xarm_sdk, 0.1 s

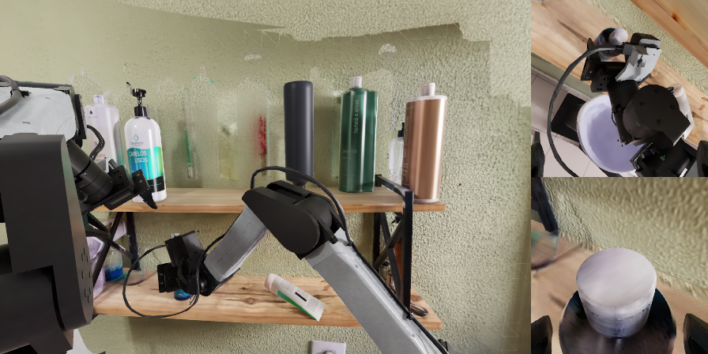R 397 240 81, 83 42 -36, 45 -89 -2, 84. L 218 269 298, 63 -17 -76, 33 -83 46, 94. Camera -234 5 444, 99 -1 -16, -1 -100 -2
right.set_servo_cartesian([396.9, 240.5, 81.3, -176.9, -69.0, 23.7])
right.set_gripper_position(729)
left.set_servo_cartesian([218.1, 268.9, 298.2, 148.7, -27.8, 37.3])
left.set_gripper_position(810)

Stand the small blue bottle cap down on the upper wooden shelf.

right.set_servo_cartesian([395.9, 240.5, 79.3, -177.0, -68.7, 23.8])
right.set_gripper_position(717)
left.set_servo_cartesian([218.2, 268.9, 298.3, 148.7, -27.9, 37.3])
left.set_gripper_position(812)
